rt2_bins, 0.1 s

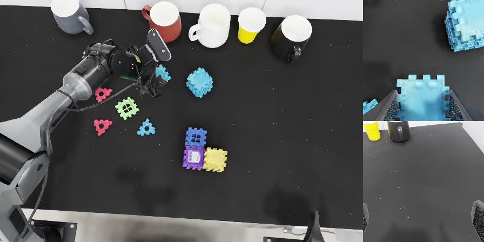R 97 -330 201, 89 -12 -44, -15 -99 -2, 100. L 438 60 61, 29 -38 -88, -84 -54 -5, 49. Camera 98 -28 798, 28 2 -96, 8 -100 0

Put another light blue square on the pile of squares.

0 128 128 128 128 128 128 0 126 119 131 126 129 134 155
